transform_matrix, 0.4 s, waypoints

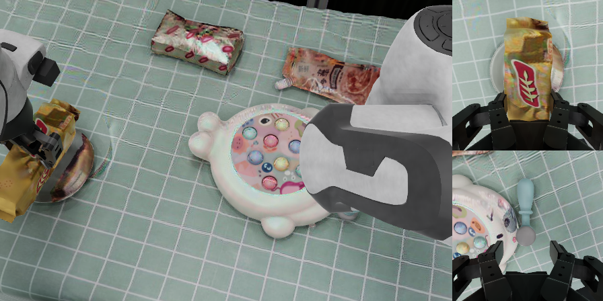R 439 -129 117, -1 0 -100, -39 -92 0, 61. L 365 350 89, 0 0 -100, -13 -99 0, 50. Camera 95 -20 842, 42 11 -90, 26 -97 0
right matrix: 0.921 -0.389 -0.011 0.439 -0.389 -0.921 0.001 -0.129 -0.011 0.003 -1.000 0.117; gripper: 0.061
left matrix: 0.991 -0.133 0.005 0.365 -0.133 -0.991 0.002 0.350 0.004 -0.003 -1.000 0.089; gripper: 0.050

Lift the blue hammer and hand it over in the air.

right matrix: 0.921 -0.390 -0.010 0.440 -0.390 -0.921 0.003 -0.130 -0.010 0.001 -1.000 0.114
left matrix: 0.989 -0.147 -0.001 0.359 -0.147 -0.989 -0.008 0.346 0.001 0.008 -1.000 0.109
